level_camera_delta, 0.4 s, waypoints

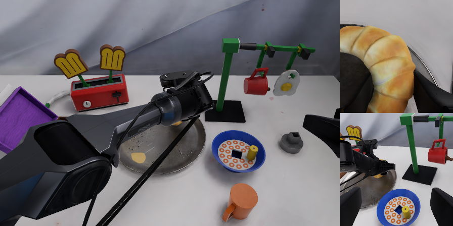R 246 254 253, -48 33 82, 88 24 42, 75. L 19 452 485, -12 77 63, 98 0 18, 43. Camera 497, -1 68 73, 100 1 0

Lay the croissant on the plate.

R500500500500499500501 L500511498502495497457
